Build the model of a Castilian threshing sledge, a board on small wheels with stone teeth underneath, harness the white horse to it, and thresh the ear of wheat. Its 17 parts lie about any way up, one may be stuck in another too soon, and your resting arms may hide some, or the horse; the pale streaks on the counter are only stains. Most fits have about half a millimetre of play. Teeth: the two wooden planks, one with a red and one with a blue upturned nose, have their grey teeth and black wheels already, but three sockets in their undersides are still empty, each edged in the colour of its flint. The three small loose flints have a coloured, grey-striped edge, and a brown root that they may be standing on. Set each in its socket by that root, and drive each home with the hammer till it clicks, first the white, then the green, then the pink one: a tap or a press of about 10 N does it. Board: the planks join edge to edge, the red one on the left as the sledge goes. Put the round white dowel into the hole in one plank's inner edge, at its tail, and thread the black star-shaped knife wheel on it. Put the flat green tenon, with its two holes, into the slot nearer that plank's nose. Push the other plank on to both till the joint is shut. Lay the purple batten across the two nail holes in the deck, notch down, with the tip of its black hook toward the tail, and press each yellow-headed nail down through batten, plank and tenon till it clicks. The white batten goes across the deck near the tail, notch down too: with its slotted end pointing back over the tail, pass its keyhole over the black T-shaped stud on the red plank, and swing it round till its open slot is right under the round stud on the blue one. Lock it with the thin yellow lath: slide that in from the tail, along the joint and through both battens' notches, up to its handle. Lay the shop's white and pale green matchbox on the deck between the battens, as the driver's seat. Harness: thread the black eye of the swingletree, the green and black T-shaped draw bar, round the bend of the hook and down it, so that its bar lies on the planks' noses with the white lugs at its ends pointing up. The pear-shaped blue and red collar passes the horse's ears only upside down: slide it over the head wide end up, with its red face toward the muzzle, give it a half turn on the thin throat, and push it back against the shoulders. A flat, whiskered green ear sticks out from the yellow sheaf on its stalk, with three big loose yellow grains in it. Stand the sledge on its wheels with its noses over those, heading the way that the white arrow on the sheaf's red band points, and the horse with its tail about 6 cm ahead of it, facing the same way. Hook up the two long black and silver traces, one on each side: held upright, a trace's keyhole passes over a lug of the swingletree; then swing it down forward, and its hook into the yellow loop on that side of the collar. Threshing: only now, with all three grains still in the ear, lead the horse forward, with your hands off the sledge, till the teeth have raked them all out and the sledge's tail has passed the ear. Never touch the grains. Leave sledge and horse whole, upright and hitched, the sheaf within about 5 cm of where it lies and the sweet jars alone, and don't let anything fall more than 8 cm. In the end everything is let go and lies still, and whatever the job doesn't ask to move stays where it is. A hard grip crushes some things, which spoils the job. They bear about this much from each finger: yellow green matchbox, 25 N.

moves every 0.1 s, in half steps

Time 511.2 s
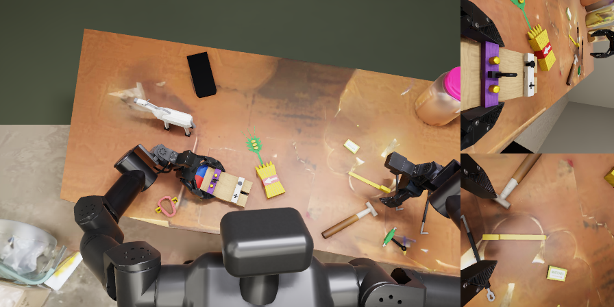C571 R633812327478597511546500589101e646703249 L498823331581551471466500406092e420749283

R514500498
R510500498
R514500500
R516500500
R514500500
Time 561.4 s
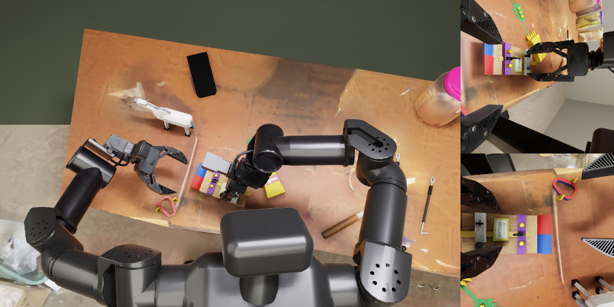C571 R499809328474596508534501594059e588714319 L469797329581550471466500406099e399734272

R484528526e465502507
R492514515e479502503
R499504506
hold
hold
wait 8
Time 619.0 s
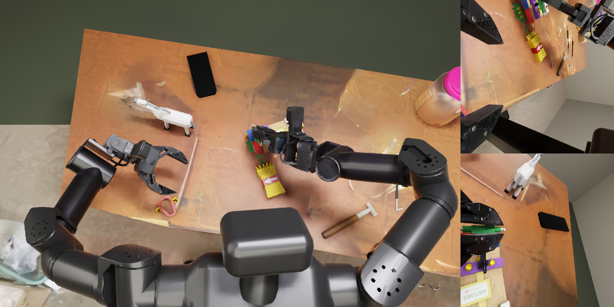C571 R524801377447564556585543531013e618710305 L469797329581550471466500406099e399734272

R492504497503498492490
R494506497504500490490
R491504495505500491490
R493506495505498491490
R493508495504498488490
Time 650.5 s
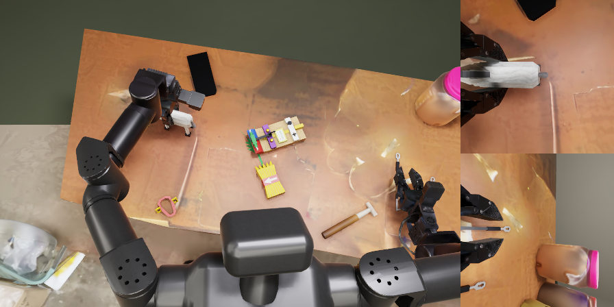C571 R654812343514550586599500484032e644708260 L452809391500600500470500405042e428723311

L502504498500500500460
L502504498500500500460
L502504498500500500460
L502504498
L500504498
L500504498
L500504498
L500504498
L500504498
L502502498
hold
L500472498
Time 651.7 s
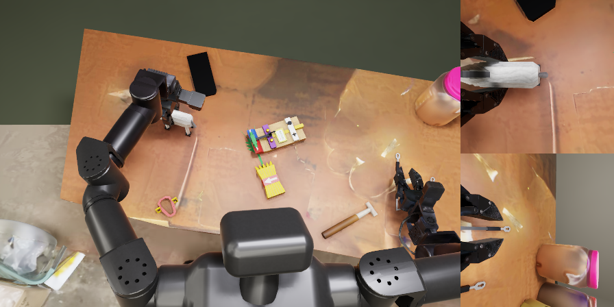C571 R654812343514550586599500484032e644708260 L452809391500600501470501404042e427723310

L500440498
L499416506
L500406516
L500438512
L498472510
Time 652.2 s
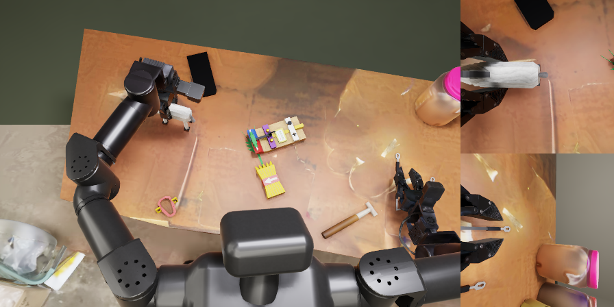C571 R654812343514550586599500484032e644708260 L452795390500600500470500405042e423719310

L499490504
L499492504
L499492504
L499492504
L499492504
L499492504
L499494504
L500496502
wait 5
L510496504500498498490e500498502
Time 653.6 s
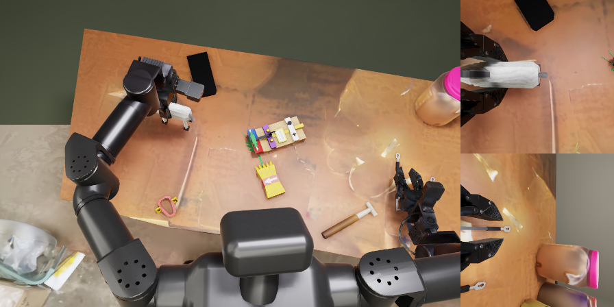C571 R654812343514550586599500484032e644708260 L452794390500600500471500404042e422718310

L531492507503496494490e501490504
L557488509507494491490e501482506
L577484502508490489490e502476510
L578488492505486491490e502470510
L568496480503484494490e504464513
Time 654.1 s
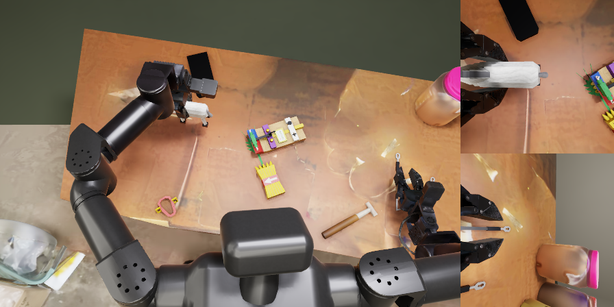C571 R654812343514550586599500484032e644708260 L468792390509599505483506402042e423713312

L550506465498482500490e504462513
L528514452495482505490e504462511
L506518446494484511490e503464509
L488520446494484515490e501468506
L483516455496488514490e501474504
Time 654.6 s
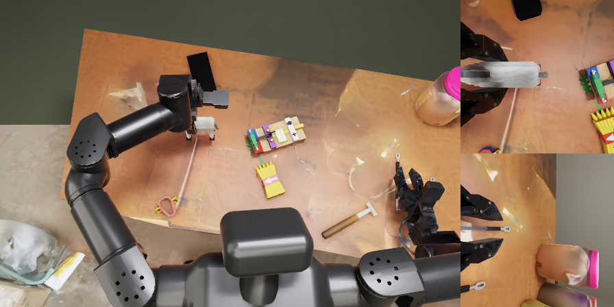C571 R654812343514550586599500484032e644708260 L471797377503600500500500400042e423705314

L486508472498494510490e500484502
L493502491e502492502
hold
hold
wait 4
L502500500e502498500
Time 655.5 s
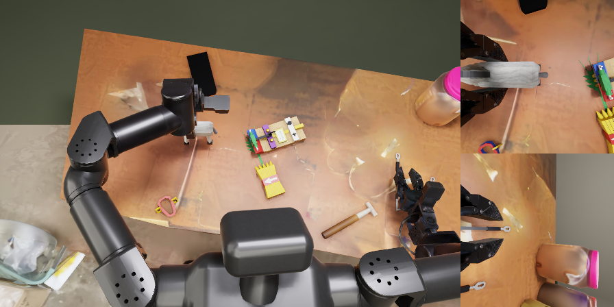C571 R654812343514550586599500484032e644708260 L470798374500600500502500400042e423703314

L512502500501496496490e506498503
L526504500501492494490e509496505
L535506497501488492490e515492508
L544506493503486492490e519490511
L542504488503484494490e521488511
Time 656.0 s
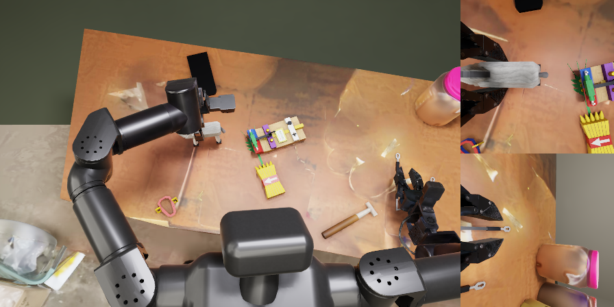C571 R654812343514550586599500484032e644708260 L478800373506600502513501401042e427701316

L543504482501484496490e524486512
L538504476500484498490e526486512
L531504470500484502490e526486512
L525502468497486506490e527486510
L522500463497488506490e527486510
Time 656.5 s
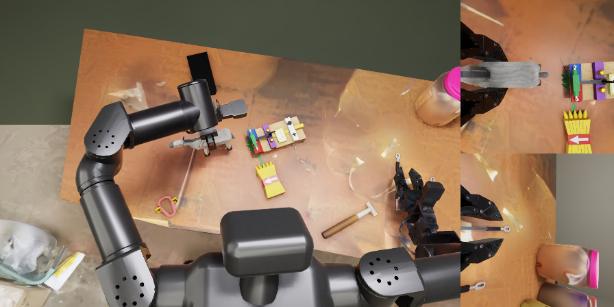C571 R654812343514550586599500484032e644708260 L486801365505600501526500404042e432698319

L515498466499490506490e521486507
L507498471497492508490e517490507
L506498477497496506490e516494504
L504498486e510496504
L499498496e504498501
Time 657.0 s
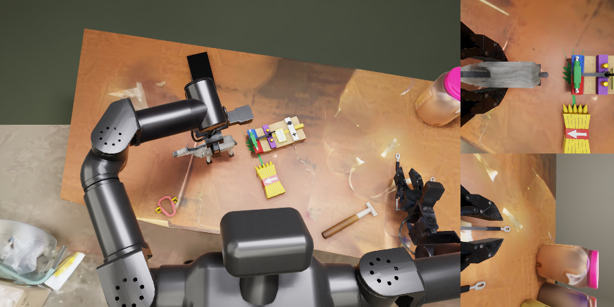C571 R654812343514550586599500484032e644708260 L489801359501600500532500405042e436696320

hold
hold
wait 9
L500514500
L498526500
L501524496
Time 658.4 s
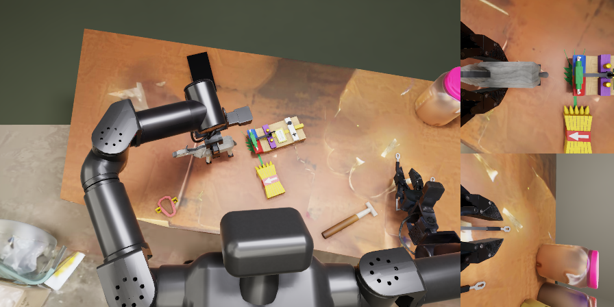C571 R654812343514550586599500484032e644708260 L488803359500600500532500405042e436697320

L501520496500498498490
L502518498
L501520496
L503518496e500500500
L500512498e502496500
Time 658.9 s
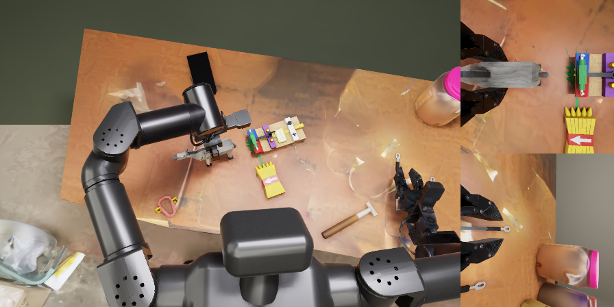C571 R654812343514550586599500484032e644708260 L488807358501600500533500406042e436699320

L500508500
L503506505
L504508503
L504510501
L504508499
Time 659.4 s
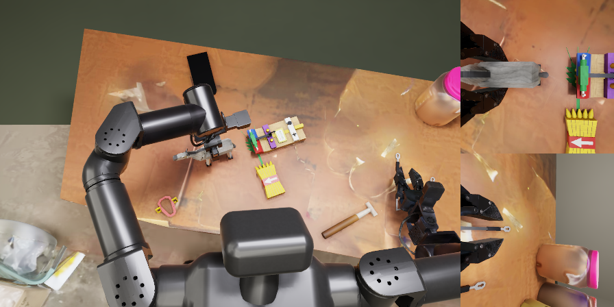C571 R654812343514550586599500484032e644708260 L488809358501600501533500406042e436699320

L502506498
L502504498
L502502498
L502502498
L502502498
L504502499
L504502499
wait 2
L502502500500500498514
L502502500500500498513
L500502498500500498511
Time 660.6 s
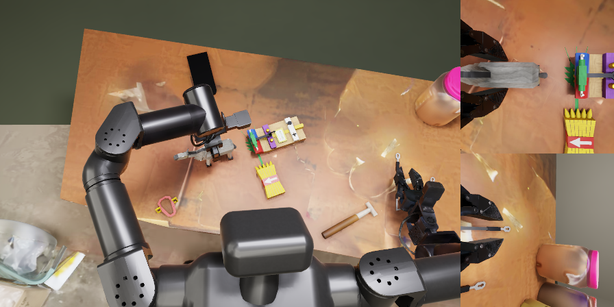C571 R654812343514550586599500484032e644708260 L488809359502600501533500406048e436700320

L498502498500500500505
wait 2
L498502498
L498502498
L498488498
L498472498
L500460502
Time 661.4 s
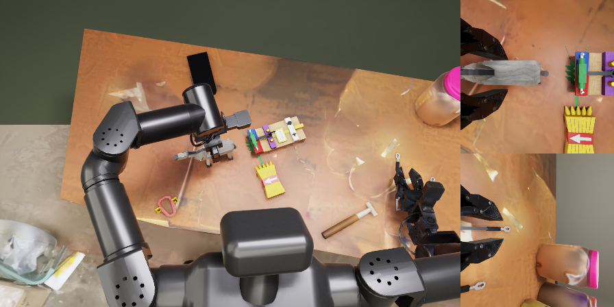C571 R654812343514550586599500484032e644708260 L488806358502600500533500406053e435698320

L499458506
L499442504
L499424504
L501414508
L499414508e497432493
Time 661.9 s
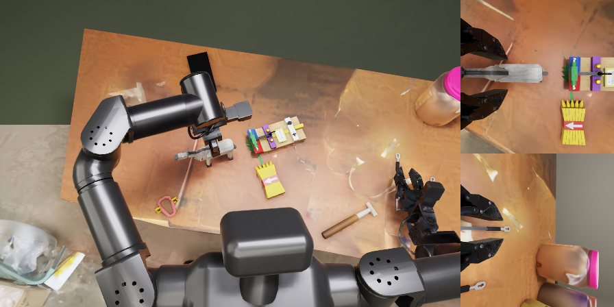C571 R654812343514550586599500484032e644708260 L488790357502600500533499406053e433690319

L499448508e501450496
L496478514
hold
hold
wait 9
L488490488500486498500
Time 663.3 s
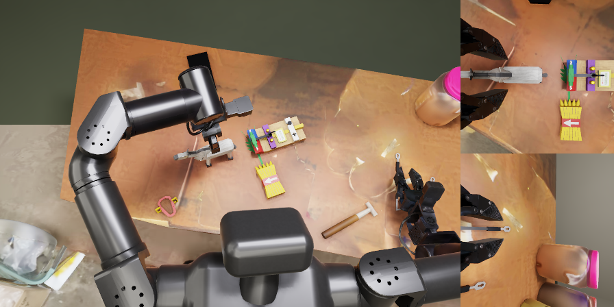C571 R654812343514550586599500484032e644708260 L488785358502600501535500406053e433684318

L477480476500470498500
L470482473501464496500
L470492473501466496500e457488479
L466498470500464498500e455480475
L461494476502466500500
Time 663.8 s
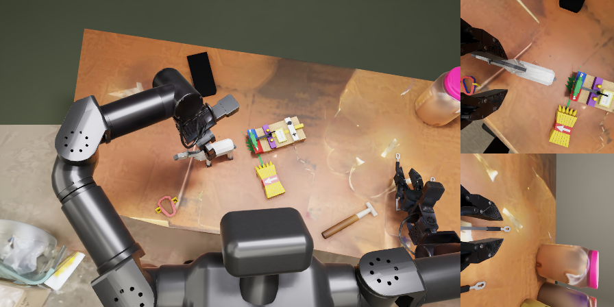C571 R654812343514550586599500484032e644708260 L482782350504600503562500421053e423683314

L463496476502466498500
L464502472502464498500
L464506468502464498500
L464508468502466498500
L464510468500466498500
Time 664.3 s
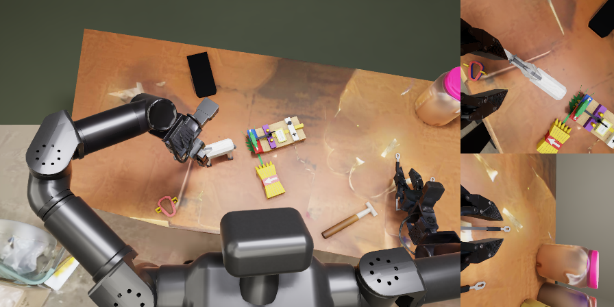C571 R654812343514550586599500484032e644708260 L474783344504600507584500445053e410683305

L466510468500466498500
L469514467502466498500
L469516465502466498500
L469522463500466498500
L470526461500466498500
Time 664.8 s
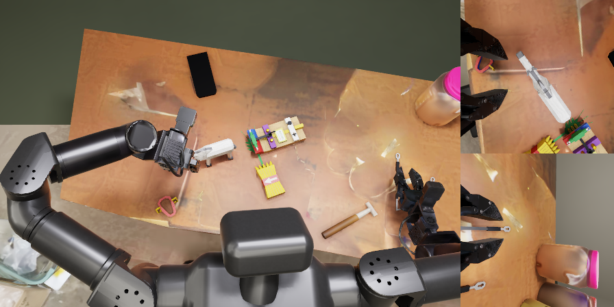C571 R654812343514550586599500484032e644708260 L466786338503599511597500474053e399688294

L470528459500466498500
L470530459500466498500
L470534459500466498500
L470536459500466498500
L470540457500466500500
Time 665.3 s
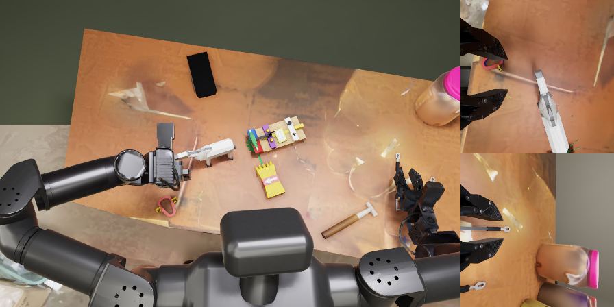C571 R654812343514550586599500484032e644708260 L459793330500599515600499506053e391695283

L472542457500464500500
L473544455500466500500
L473546455500466500500
L475548456498468500500
L476544460498472500500
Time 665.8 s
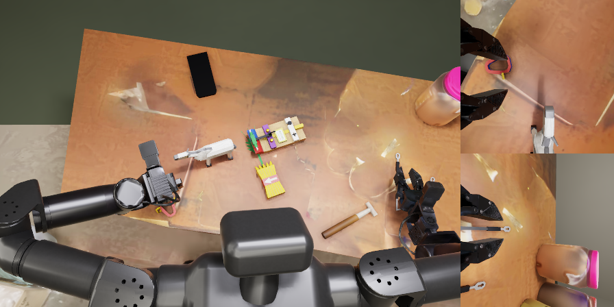C571 R654812343514550586599500484032e644708260 L452803324495598517594499534053e388700275

L483534467498480500500
L488530472498486500500
L491526478498488500500
L493522481498490500500
L494518485500492500500
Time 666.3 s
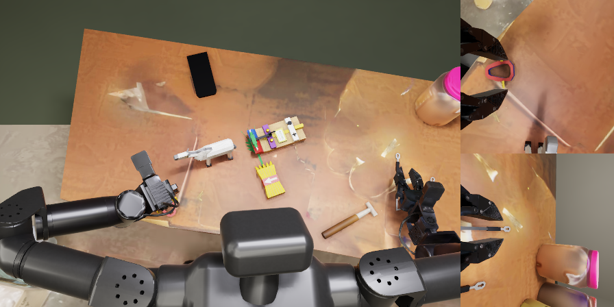C571 R654812343514550586599500484032e644708260 L448810319492598516587499549053e387703273

L496516485500494500500
L498516486498494500500
L498514488498494500500
L498514488498494500500
L498512490
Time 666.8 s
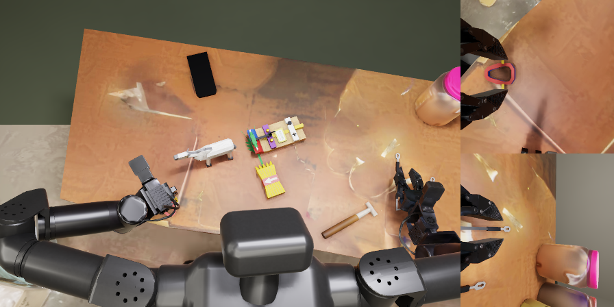C571 R654812343514550586599500484032e644708260 L447812318492598516585498553053e388705273

L499508492
L499504496
hold
hold
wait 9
L497512504500500500520
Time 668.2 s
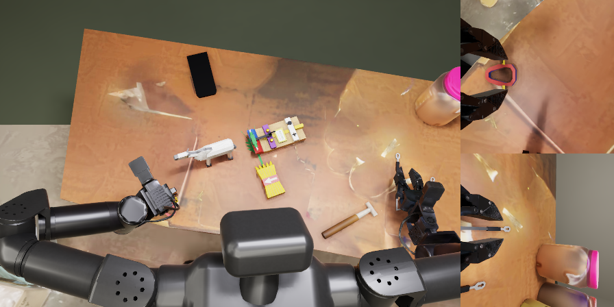C571 R654812343514550586599500484032e644708260 L447814317492598515584499554055e388705274

L496526510500500500520
L495534509500500502516
L495534507500500502507
L498522502
L500508498
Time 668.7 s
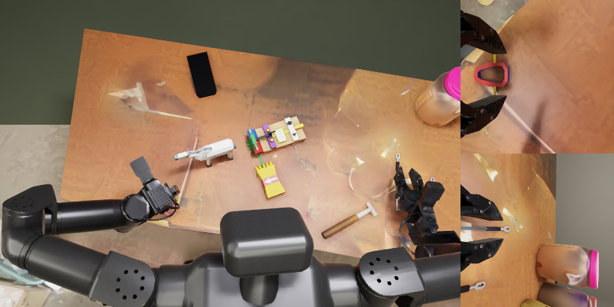C571 R654812343514550586599500484032e644708260 L446820319491598516585499553073e390707277

hold
L500510502
L497518504
L498514502
L498512500
